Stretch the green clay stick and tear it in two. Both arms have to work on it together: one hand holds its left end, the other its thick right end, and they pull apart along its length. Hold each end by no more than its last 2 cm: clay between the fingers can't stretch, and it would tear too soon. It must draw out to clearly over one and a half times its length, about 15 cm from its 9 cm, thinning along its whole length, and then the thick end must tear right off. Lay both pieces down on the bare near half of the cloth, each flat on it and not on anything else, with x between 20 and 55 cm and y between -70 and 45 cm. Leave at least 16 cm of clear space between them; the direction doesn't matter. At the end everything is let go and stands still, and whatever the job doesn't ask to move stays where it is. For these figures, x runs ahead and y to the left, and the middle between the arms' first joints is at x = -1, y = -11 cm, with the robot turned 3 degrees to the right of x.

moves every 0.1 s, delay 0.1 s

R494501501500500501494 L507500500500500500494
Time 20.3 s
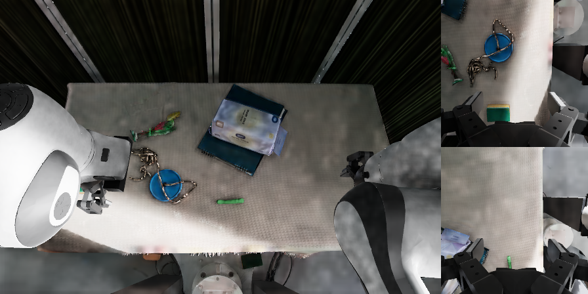C568 R574640283504600501493501400085e564558163 L446643291500600500494500400085e440557173

R488501503500500502494 L513501500500500499494
R471508507500499504488 L532506501500499498487
R455515511500498507493 L550512501500498497493
R443532515499498509488 L565526501500497496487
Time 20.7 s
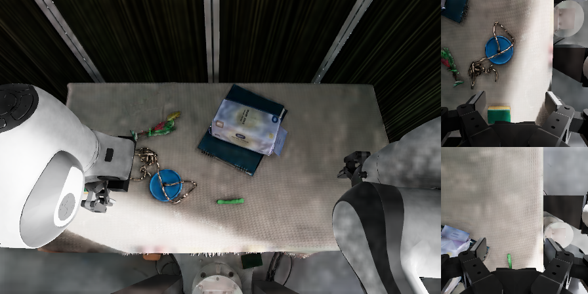C568 R569640284500600502495502400072e564557164 L452642292501600501494501400072e440556174

R438549517498498510494 L573541501499497496494
R441565517497499510488 L571557500498497495487
R445574516497499510493 L567567500497496495493
R451579514497500511488 L561574500496496495487
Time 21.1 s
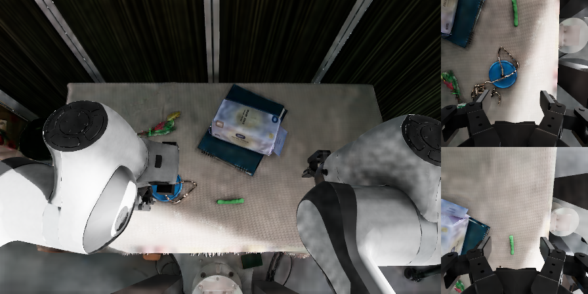C568 R552652289490599503498502400059e567554173 L473653292506600504496504400060e440554180

R455580512497499511493 L557578500496496495493
R459582510497498511488 L553581500496496495487
R462582509497497511493 L550583500496496495493
R467581507497497510494 L545582499496496495494
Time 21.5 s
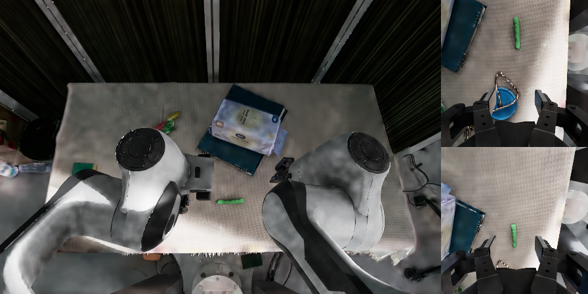C568 R538674292478597502499501400046e566550192 L489674293511599504499504400046e444550198

R471580506497497509500 L541581499496496496500
R477573506498497507500 L535574499496496496500
R480565507498497506500 L531568499496496497500
R484553509499497505500 L527556501497497497500
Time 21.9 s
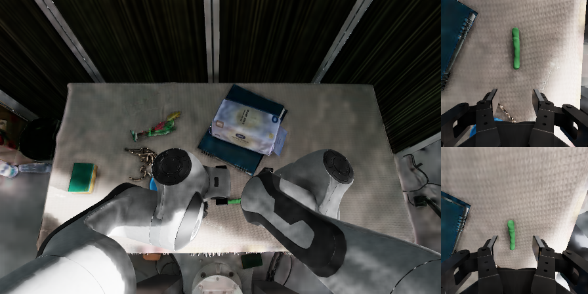C568 R530694291468595499501499400046e562550213 L498694292515599503502502400046e452551219

R486545509499498504500 L523547503498498497500
R490534508500498503500 L518534503498499498500
R492526506 L514526502
R493517505 L510516502
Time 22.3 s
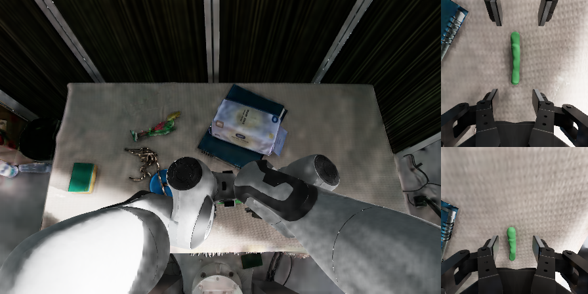C568 R527704292463593497503498400046e558554226 L503705292516599502504501400046e457554232

R495511504 L508510501
R496507503 L506507500
R496507502 L505506499
R497507501 L504507499
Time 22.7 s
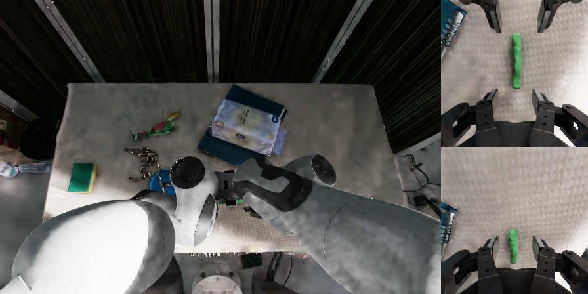C568 R527705293463593497503498400046e557555229 L504706293516599501504501400046e458555235

R497507501 L504507499
R498507501 L503506500
R498506501 L502504500
R499504501 L501502501
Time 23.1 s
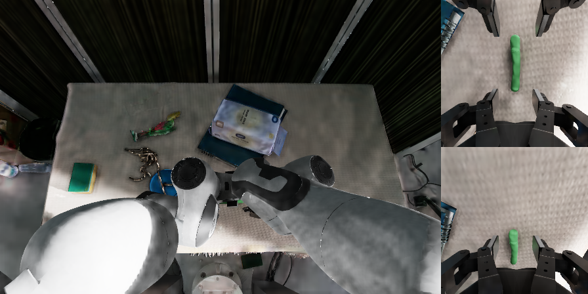C568 R526706293464593498503499400046e557555229 L504708292517599501504500400046e459556236

R499502501
hold
L499498500
L499498500
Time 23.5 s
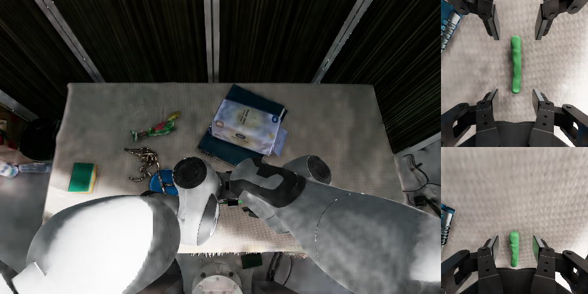C568 R526707293464593498504499400046e556556231 L505708293517599501504500400046e459556237

L499498499
L499498499
L499498499
L499498499
L499498499
L499498499
L499498499
L499498499
L499498499
L499498499
L499498499
L499498499
R500501501 L500501500500499499500
R499503502500499500500 L502503500500498499500
R499506502 L502506500
R498509502500497500500 L501509500500498500500
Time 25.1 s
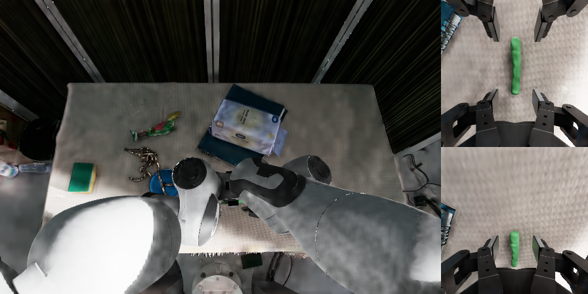C568 R526707293464593498504499400046e556556231 L506708293518598501505500400046e459556237

R498510502 L500510501
R499511502 L499511500500498501500
R499511502499499500482 L499512500500498501482
R499512502499499499482 L499513500499498501482
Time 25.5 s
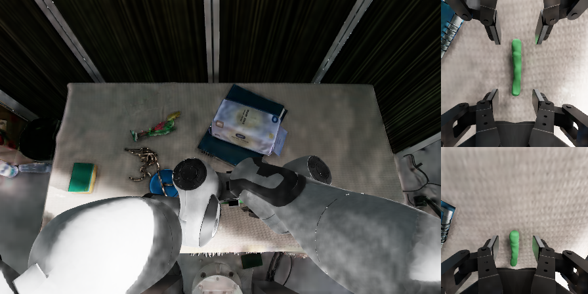C568 R526707293463593498506500400044e556556231 L506708293518598502506501400046e459556237

R500512503499499499484 L500513499499498501482
R500512503 L500514499
R500512503 L500514500
R499512503 L500514500
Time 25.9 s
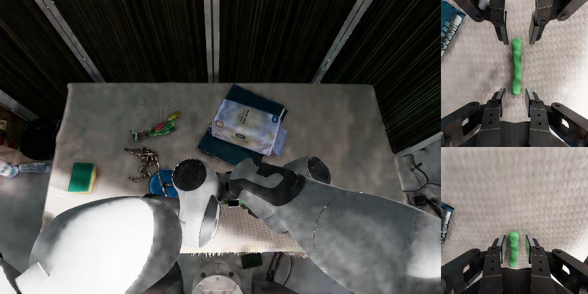C568 R526708293464593498506500400028e556556231 L505708293518598502506501400028e460556237

R499512504 L501514500
R499512504 L501513500
R500512504 L501513500
R500513504 L501513500
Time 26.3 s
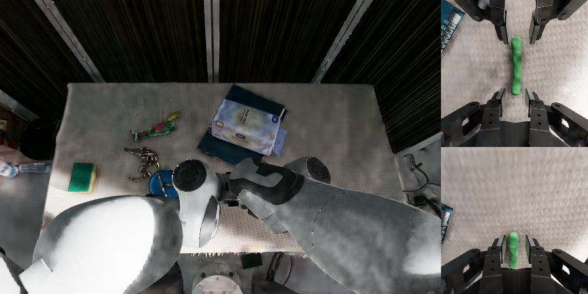C568 R526708293464593498506500400028e556556232 L505709293518598502506501400028e460557238

R500512504 L501513500
R500511504 L502512500
R499510504 L502509501
R499510503 L503505502
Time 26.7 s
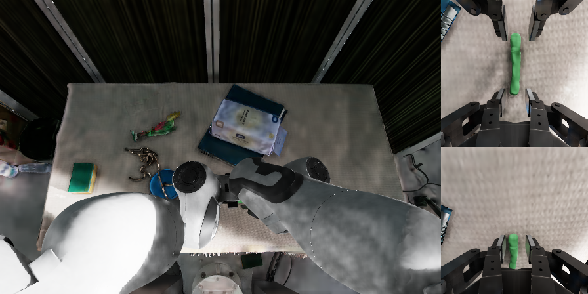C568 R526709293464593498506500400028e555557233 L505711292517599501507500400028e460558240

R500510503 L504502503
R500509503 L504501503
R500507503 L504501503
R501504502 L502501501
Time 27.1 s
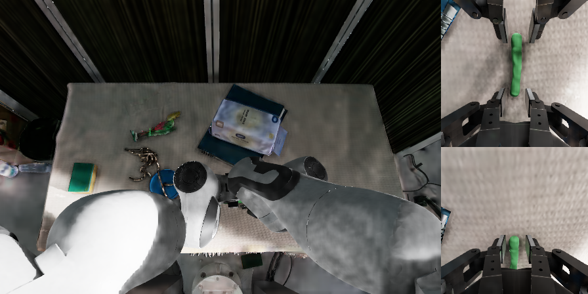C568 R525711294464593497507499400028e555557234 L505712293517598502508500400028e461558241

hold
hold
hold
hold
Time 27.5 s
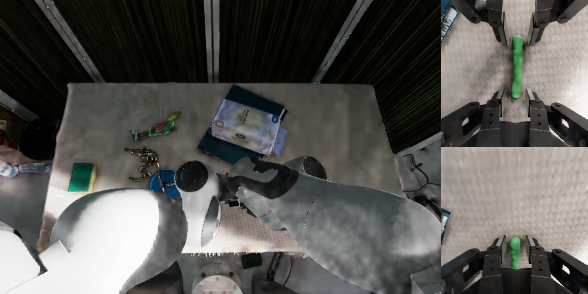C568 R525711294464593497507499400028e555558235 L506712293517598501508500400028e461558241

hold
R501501501499500500472 L499500500500500500472
R501501501499500500472 L499500500500500500472
R500500500500500500500 L500500500
R500500500500500500514 L500500500500500500515
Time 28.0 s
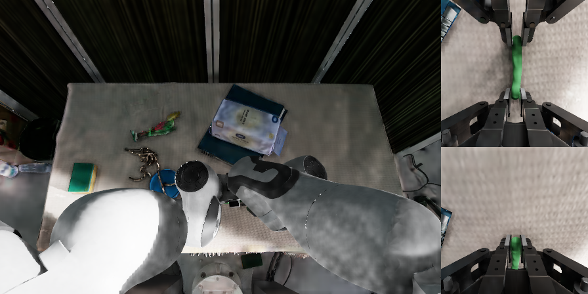C568 R525711294464593497506500400011e555558235 L506712293517598501507500400010e461558241

R500500500500500500515 L500500500500500500517
R500500500500500500515 L500500500500500500517
R500500500500500500505 L500500500500500500508
hold
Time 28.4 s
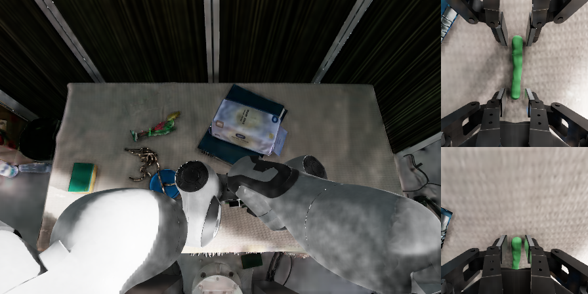C568 R525711294464593497506500400026e555558235 L506712293517598501507500400027e461558241

R500499499500500500474 L500500500500500500473
R500499499500500500474 L500500500500500500473
R500500499500500500477 L500500500500500500474
R500500498500500500489 L500500500500500500489
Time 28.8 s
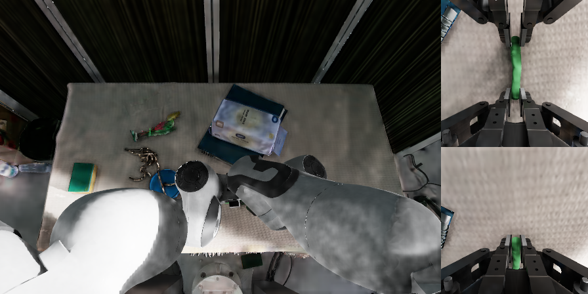C568 R525711295464593497506500400011e555558235 L506712293517598501507500400010e461558241

R500500498500500500489 L500500500500500500490
R500500498500500500489 L500500500500500500490
R500500498 L500500500500500500490
R500500498
R500500498
R500500498
R500500498
R500500498
R500500498
R500500498
R500500498
R500500498
R500500498
R500500498
R500500498
R502496498 L498496500
R503493498 L497493500
R507489498 L493489499
R511485499 L489485499
R516483499 L484483499
R521481499 L479481498
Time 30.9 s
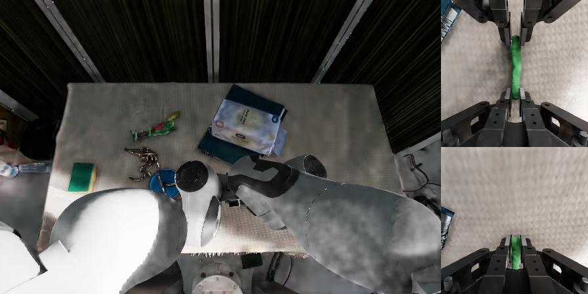C568 R526711295465593498507500400011e555558235 L506712293517598501508500400010e461558241

R522481498 L475481496
R521481495 L473483494
R521483493 L472485492
R521484491 L472487491
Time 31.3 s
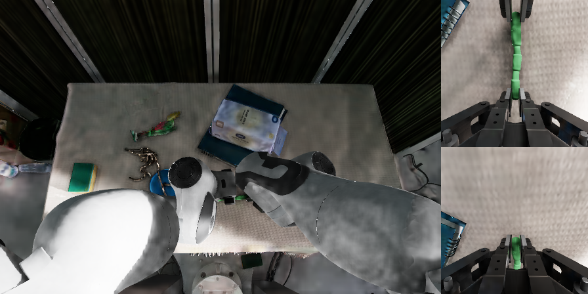C568 R531709297465594499506501400011e557557235 L501710294517599502508500400010e459557239

R522485490 L472488490
R523486489 L472489490
R524486489 L475489489
R525486489 L478489489
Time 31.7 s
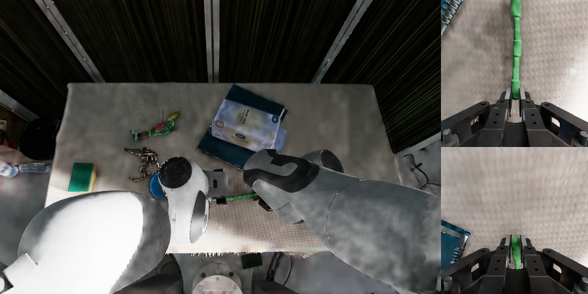C568 R535709297464593498505500400011e558557235 L497709294517599502508500400010e457556238

R538486492 L476490486
R550487493 L471491484
R561489494 L466493480
R562489493 L467493478
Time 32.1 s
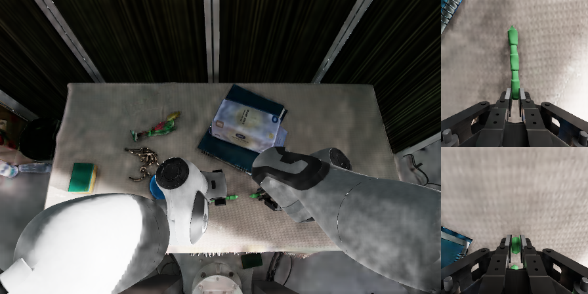C568 R545709299465594498506500400011e561557235 L494710292517598501508499400010e457556237

R551489491 L476491477
R543489491 L485490478
R539490492 L489490478
R538490494 L489491478
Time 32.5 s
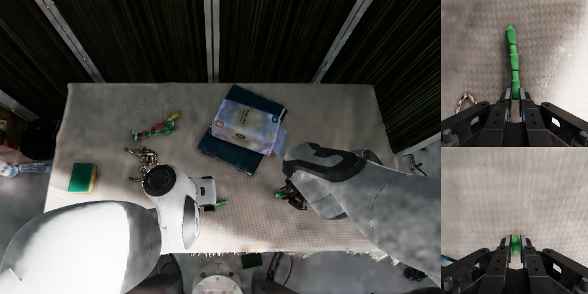C568 R561709298466594499505501400011e566557235 L489711287517599499508498400010e456555235

R534491496 L488492481
R530493497 L488493483
R521494497498498502490 L489492487
R514496496498498502490 L490492490
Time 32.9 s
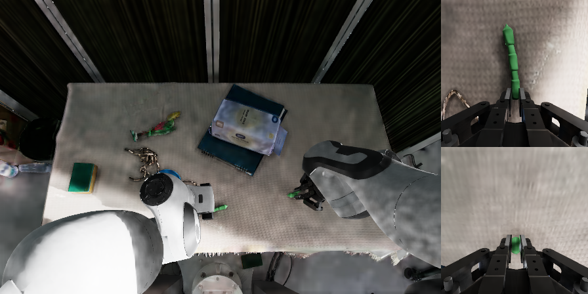C568 R571709298465594500505501400011e569557235 L488711283517599499508498400010e456554234

R506498496498498501490 L491492493
R502499496498498501490 L492493495
R501500496498498501490 L492494495
R500500496498498501490 L493495495
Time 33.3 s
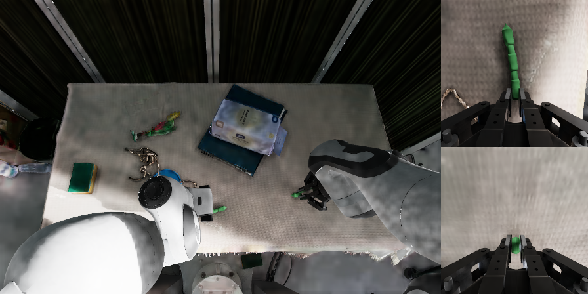C568 R573709298465594499505501400011e570557236 L488711283517598500508498400010e456554233

R500499496498498501523 L493495495502501500525
R500497497498499501523 L493494495502501500525
R500492497498499498523 L493489495502501500525
R500486497499499495512 L493485495502501500514
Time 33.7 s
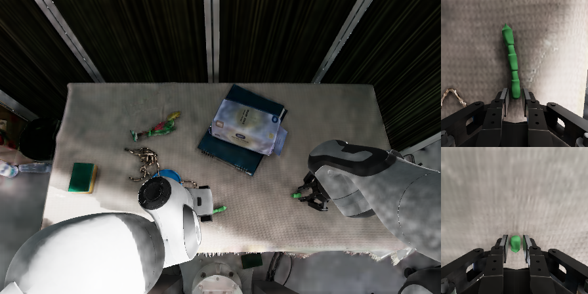C568 R573710298465594499506501400033e570557236 L488711283517598500508498400033e456554233

R501475497499500487500 L493473495
R500463497500501480500 L493462495
R496452495501502476500 L492452494
R492445491503502476500 L489447494
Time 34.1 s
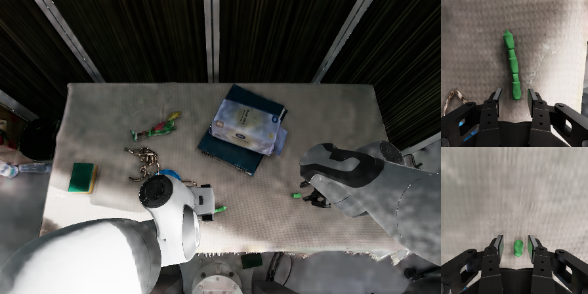C568 R575706301483598495509497400034e569556232 L490706283518598500507498400034e455552226

R492452486504502482500 L486454492
R495461484504503487500 L485463491
R499475483503503493500 L485477490
R500485483501503497500 L487487491
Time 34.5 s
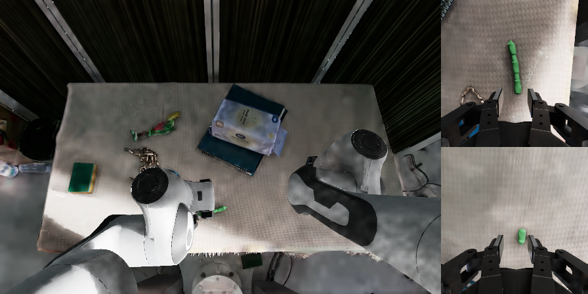C568 R574695302500600499509499400034e568552221 L489696284518598501507500400034e451550213

R500491484500503499500 L488493491
R500493485 L490496492
R500493486 L490496493
R500493486 L491495493
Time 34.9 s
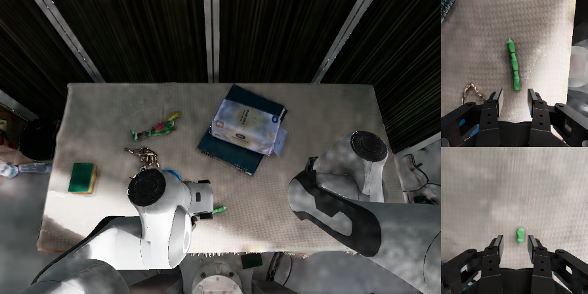C568 R574695301500600499508499400034e569551218 L488695283518598501507500400034e450549210

R500492488 L492495495
R500491491 L494494496
R499492495 L496495498
R498494498 L499497499
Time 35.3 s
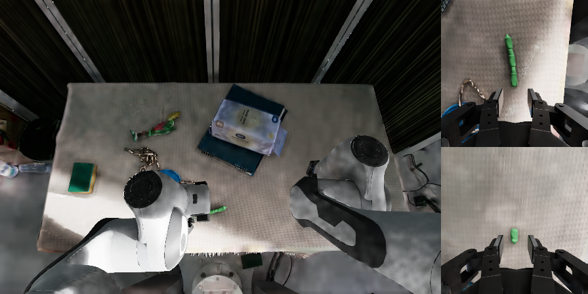C568 R574694297501600499506499400034e569550215 L486694282517598501508500400034e450549208

R498498501
R499501502
R500503502 L502502500
R501503502 L502502500
